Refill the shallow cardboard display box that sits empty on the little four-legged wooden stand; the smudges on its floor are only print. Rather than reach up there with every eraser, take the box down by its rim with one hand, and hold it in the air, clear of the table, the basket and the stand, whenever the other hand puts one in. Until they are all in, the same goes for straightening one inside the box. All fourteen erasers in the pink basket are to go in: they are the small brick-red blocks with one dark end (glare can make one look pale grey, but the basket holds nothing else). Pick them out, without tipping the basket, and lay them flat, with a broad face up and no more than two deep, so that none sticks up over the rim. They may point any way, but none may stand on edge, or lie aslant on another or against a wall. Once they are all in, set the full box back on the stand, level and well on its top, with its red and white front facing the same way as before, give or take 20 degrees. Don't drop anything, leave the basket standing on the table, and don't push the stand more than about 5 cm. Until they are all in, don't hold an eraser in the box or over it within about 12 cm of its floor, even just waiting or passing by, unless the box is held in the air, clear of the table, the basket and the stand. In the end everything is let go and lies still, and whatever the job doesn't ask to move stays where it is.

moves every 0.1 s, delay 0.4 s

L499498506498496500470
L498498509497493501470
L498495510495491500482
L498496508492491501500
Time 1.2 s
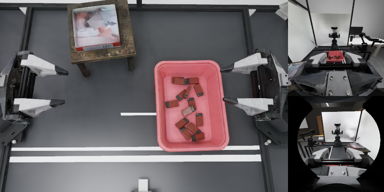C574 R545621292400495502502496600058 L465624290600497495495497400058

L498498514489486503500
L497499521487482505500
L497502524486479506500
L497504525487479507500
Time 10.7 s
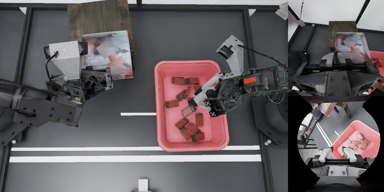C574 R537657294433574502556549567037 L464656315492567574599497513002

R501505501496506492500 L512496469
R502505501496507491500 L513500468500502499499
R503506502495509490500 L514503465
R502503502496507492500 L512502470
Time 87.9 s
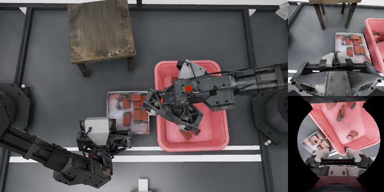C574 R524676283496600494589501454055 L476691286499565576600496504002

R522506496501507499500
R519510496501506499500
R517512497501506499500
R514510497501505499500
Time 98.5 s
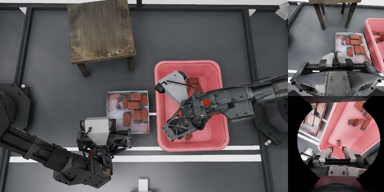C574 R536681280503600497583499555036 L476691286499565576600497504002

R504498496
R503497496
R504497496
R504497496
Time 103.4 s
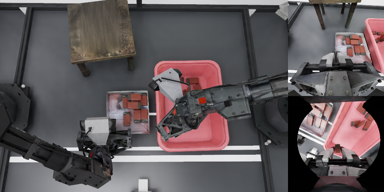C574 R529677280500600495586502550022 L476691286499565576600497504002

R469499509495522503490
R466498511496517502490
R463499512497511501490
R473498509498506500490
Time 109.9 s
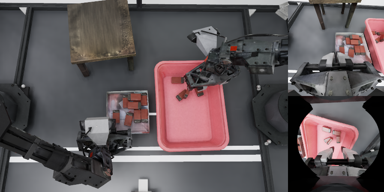C574 R553682311500600497595501530029 L476691286499565576600496504002

hold
R500513506500499498500
R500525512
R501532512500501498500
R501532508
R501529503
R501526501
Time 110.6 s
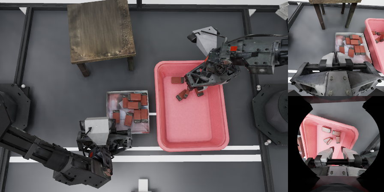C574 R553684312501600497595500531029 L476691286499565576600496504002

R501522500
R501519500
R501514500
R502512500
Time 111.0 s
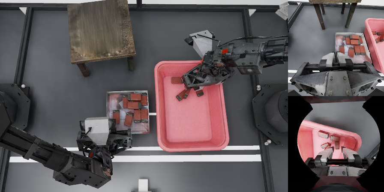C574 R554693315501600497595500530029 L476691286499565576600496504002

R502508500
R502505500
R501502500500501499484
R500500500500500500484
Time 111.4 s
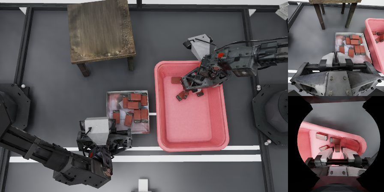C574 R553698315501600497595500530029 L476691286499565576600496504002

R500500500500500500490
R500501500500500500491
R497485500500501500491
R494470501500501501491
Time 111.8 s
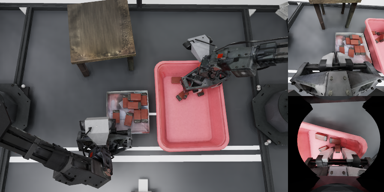C574 R553699315501600497595500530023 L476691286499565576600496504002

R493451501
R493440500
R487449500
R479463498500500500490
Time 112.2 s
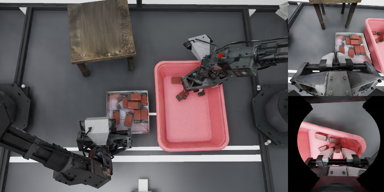C574 R554698315502600497595499530022 L476691286499565576600496504002

R482480498
R489491497
R494498498
R494499499
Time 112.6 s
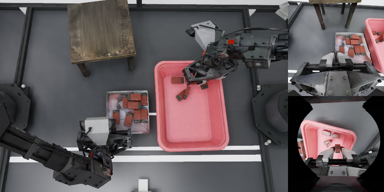C574 R553682315501600497595499530022 L476691286499565576600496504002

R495500499
R495499499
R496500498
R497500498
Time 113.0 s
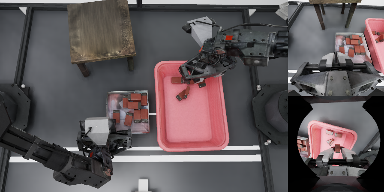C574 R549677315502600497595499530022 L476691286499565576600496504002

hold
hold
hold
hold
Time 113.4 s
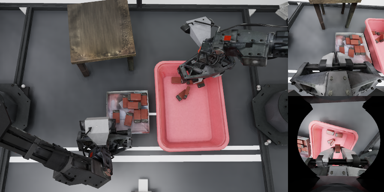C574 R548677315502600497595499530022 L476691286499565576600496504002

R486500495500501500490
R473500489499503500490
R464500484499503500490
R474500488
R474499488499502500490
R469499487498503500490
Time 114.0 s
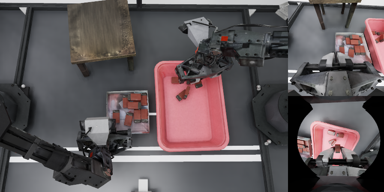C574 R545677314502600497596499529022 L476691286499565576600496504002

R463499485498503500490
R474499488
R474499489499502501490
R469498488499503501490
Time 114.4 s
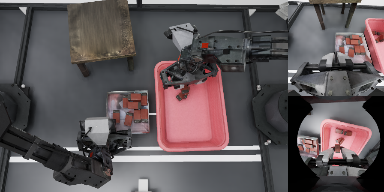C574 R534677310502600496597499525022 L476691286499565576600496504002

R463498485499503500490
R474498488
R474497488499502501490
R469496488499504501490
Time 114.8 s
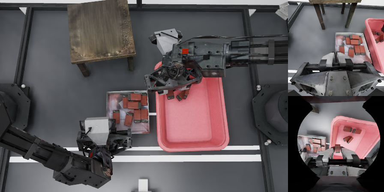C574 R524677305502600494598500522022 L476691286499565576600496504002

R466496486498504501490
R464495484498503501490
R463495484498504501490
R470495487499503501490
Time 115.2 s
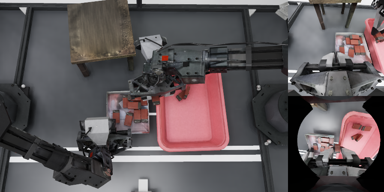C574 R513678301502600493598499518022 L476691286499565576600496504002

R469494487498503501490
R466493486498505501490
R476493490499503501490
R479495491499503501490
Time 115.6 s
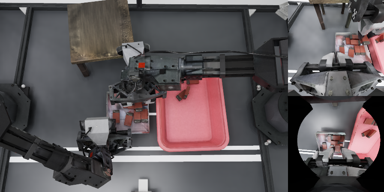C574 R500678296502600491599499513022 L476691286499565576600496504002

R476495491498504502490
R480505493499503502490
R488513496
R495513498500499501490
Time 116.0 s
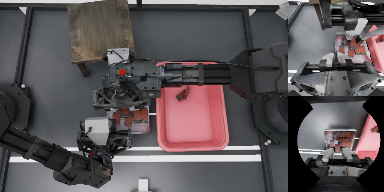C574 R491679292502599489600499509022 L476691286499565576600496504002

R498510500
R500506500
R500503501
hold
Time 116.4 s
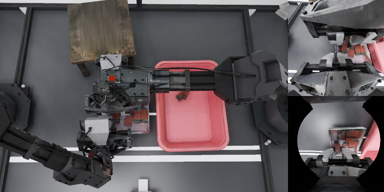C574 R484684289502599488600499505022 L476691286499565576600496504002

R502498501
R501495500500500501514
R500492501500500501505
R500483502500500502500
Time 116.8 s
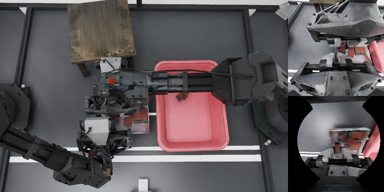C574 R483687289501599488600500505022 L476692285499565576600497504002

R499472504
R498460506500501503500
R498453509500501504500
R510461513501509503500
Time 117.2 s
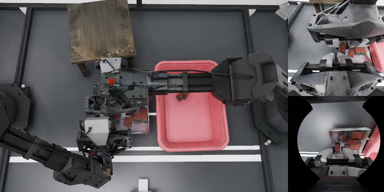C574 R484687289501599487600500505029 L476692285499565576600497504002

R521468518502518503500
R530474522502522503500
R534480524502523503500
R535483525502523503507
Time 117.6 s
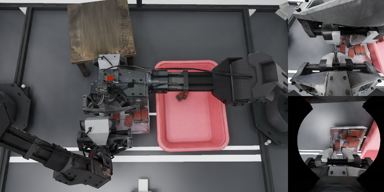C574 R484681289502599487600498504027 L476691286500565576600496504002

R536485523503522503507
R537487522503522503505
R537488522502522503500
R537489521502522502500
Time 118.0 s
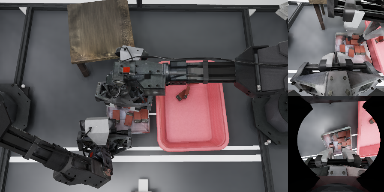C574 R494678294500599490598498479028 L476691286500565576600496504002

R537490522502522502500
R537491521502522502500
R538492521502522501500
R539494522502523501500
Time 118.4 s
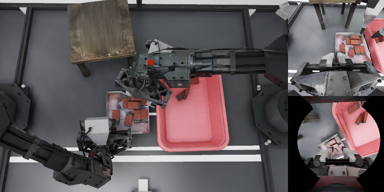C574 R504677298497600493590499456034 L476691286499565576600496504002

R539494522503523501500
R539495520502523501500
R539496520502522501500
R527496514502514501500
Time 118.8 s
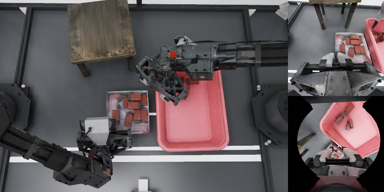C574 R516677304496600496574501433034 L476691286499565576600496504002

R524497513501512500500
R525498512501513500500
R526498512501514500500
R519498510501509500500
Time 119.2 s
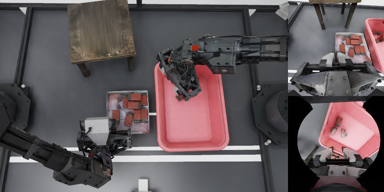C574 R529676310495600500550503414034 L476691286499565576600496504002

R516500508501507500500
R516502507501507500500
R516502508501508500500
R515502508501507500500
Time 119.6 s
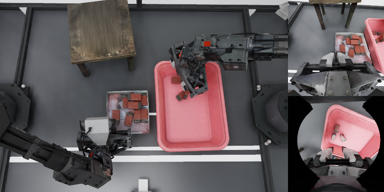C574 R535676313495600502538504408034 L476691286499565576600496504002

R514501507501506500500
R514501506501506500500
R513501506500506500500
R512502506500505499500
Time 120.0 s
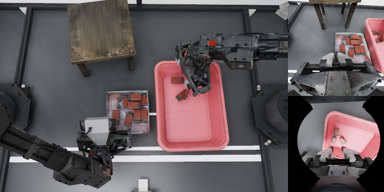C574 R539677314495600503530505405034 L476691286499565576600496504002

R510501505500503500500
R508500503
R506499502
R506500502
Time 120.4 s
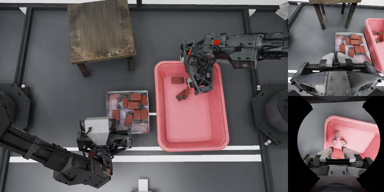C574 R541678316495600504524505403034 L476691286499565576600496504002

R506499502
R505500502
R503499501
hold
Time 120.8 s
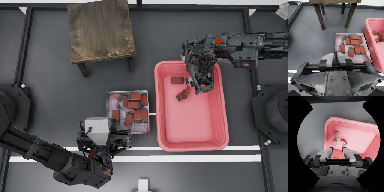C574 R542678316495600504522505403034 L476691286499565576600496504002

hold
R503504501500503499500
R505507502500505499500
R506508503500506499500
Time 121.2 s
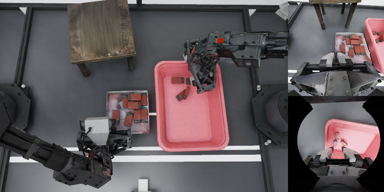C574 R543678317495600504522505402034 L476691286499565576600496504002

R506508503500506499500
R506508502501506499500
R506509502501506499500
R506509502500505499500
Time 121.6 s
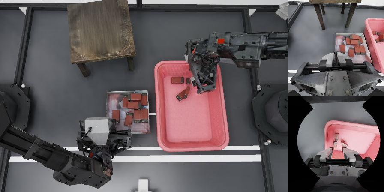C574 R544679317496600505518505402034 L476691286499565576600496504002

R504506502500503499500
R502504501
R501503500
R501503500
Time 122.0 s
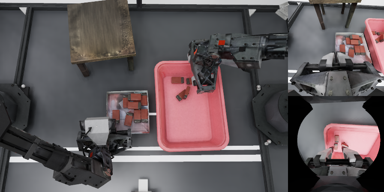C574 R546681318497600506511506401034 L476691286499565576600496504002

R501503499
R500503500
R501503500
R501503500
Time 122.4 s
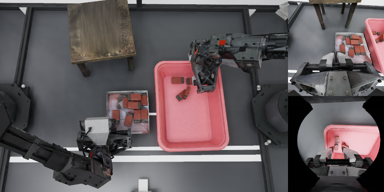C574 R547682318497600506509506401034 L476691286499565576600496504002

R501502499
hold
hold
hold
hold
